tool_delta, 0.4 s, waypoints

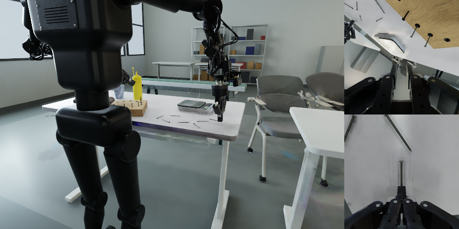R 228 311 881, 8 100 -6, 50 1 86, 1. L -221 173 1095, 84 50 21, -46 48 75, 20. Camera 339, 0 31 95, 100 0 0

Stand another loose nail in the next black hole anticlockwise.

R584490439501516492499 L503494503500497476501
